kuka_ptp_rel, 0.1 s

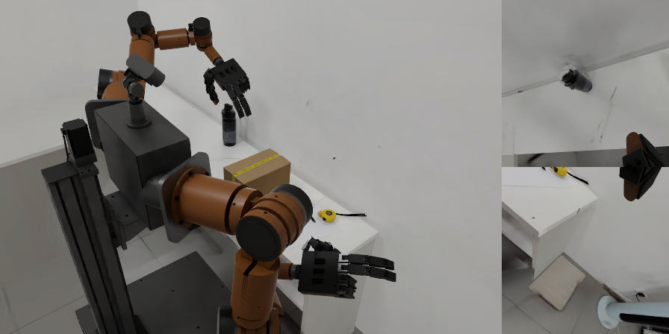R joints 85 -99 54 69 -105 -126 -43, 336 -542 194, 78 2 -63, -2 100 1, 150, tips -94 -46 167, -184 -207 115, -161 -231 111, -37 -90 43, -19 -109 35. L joints -78 26 -109 85 -6 67 92, 488 397 362, 5 24 -97, 55 -82 -17, 150, tips -93 48 166, -183 207 115, -158 231 112, -37 90 42, -18 109 35. Camera -448 -1066 1190, 49 67 -56, 81 -59 0

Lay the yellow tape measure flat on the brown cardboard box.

L: PTP_REL {A1 -0.56, A2 0.28, A3 1.31, A4 -1.46, A5 -0.87, A6 1.72, A7 0.02}
L: GRIP(150.1)
